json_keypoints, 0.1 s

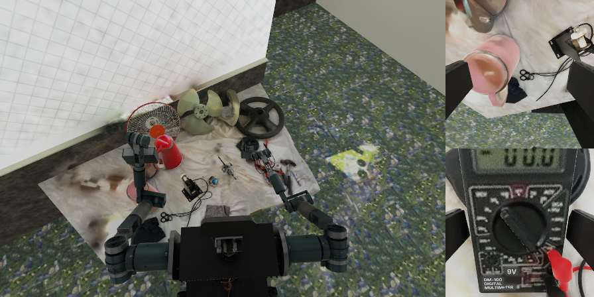R 687 -208 46, 54 -3 -84, -4 -100 1, 80. L 458 396 390, -1 3 -100, 1 -100 -3, 79. Camera -84 17 1506, 49 -2 -87, -5 -100 -1
{"right": {"points": [621.5, -205.2, 147.1, 688.6, -158.5, 46.0, 684.8, -258.5, 46.8]}, "left": {"points": [458.4, 392.9, 510.4, 458.3, 346.6, 389.1, 457.0, 445.7, 391.9]}}

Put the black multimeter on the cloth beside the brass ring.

{"right": {"points": [622.0, -205.2, 145.6, 689.3, -158.6, 44.6, 685.0, -258.5, 45.1]}, "left": {"points": [458.5, 392.9, 510.4, 458.3, 346.2, 389.1, 457.0, 446.2, 391.8]}}
